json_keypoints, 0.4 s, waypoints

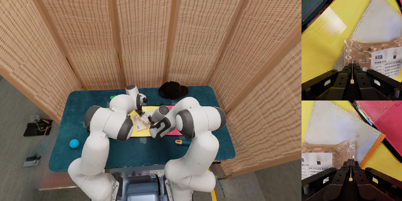R 428 -84 28, 15 21 -97, -68 -69 -25, 1. L 508 12 35, -17 -17 -97, -66 -71 24, 1. Camera -98 -36 1208, 54 -3 -84, -3 -100 2
{"right": {"points": [410.0, -109.0, 143.9, 435.0, -76.8, 30.5, 420.5, -91.5, 25.2]}, "left": {"points": [528.8, 31.9, 151.6, 500.9, 4.0, 37.8, 515.1, 19.1, 32.6]}}

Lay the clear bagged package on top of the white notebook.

{"right": {"points": [392.4, -128.9, 159.4, 418.9, -95.3, 46.9, 405.3, -109.0, 41.4]}, "left": {"points": [548.9, 45.9, 162.3, 518.2, 15.5, 49.8, 531.8, 29.6, 44.2]}}
